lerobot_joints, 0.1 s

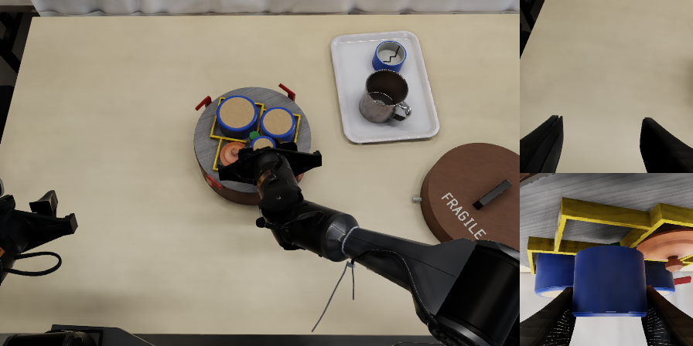R joints 55 104 -60 -77 31 -71, 344 0 130, 74 18 -65, -20 98 4, 46. L joints 4 35 -35 2 49 -2, 198 321 245, 73 11 -68, 14 -99 -1, 55. Camera 8 -16 849, 37 3 -93, 3 -100 -1
{"right_j1.pos": 54.5, "right_j2.pos": 104.0, "right_j3.pos": -60.0, "right_j4.pos": -77.4, "right_j5.pos": 31.2, "right_j6.pos": -71.3, "right_grip.pos": 46, "left_j1.pos": 4.2, "left_j2.pos": 35.2, "left_j3.pos": -35.4, "left_j4.pos": 2.0, "left_j5.pos": 48.8, "left_j6.pos": -2.5, "left_grip.pos": 55}

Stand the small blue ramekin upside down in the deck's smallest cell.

{"right_j1.pos": 54.7, "right_j2.pos": 104.5, "right_j3.pos": -60.0, "right_j4.pos": -77.7, "right_j5.pos": 32.9, "right_j6.pos": -71.8, "right_grip.pos": 35, "left_j1.pos": 4.2, "left_j2.pos": 35.2, "left_j3.pos": -35.4, "left_j4.pos": 2.0, "left_j5.pos": 48.8, "left_j6.pos": -2.5, "left_grip.pos": 55}
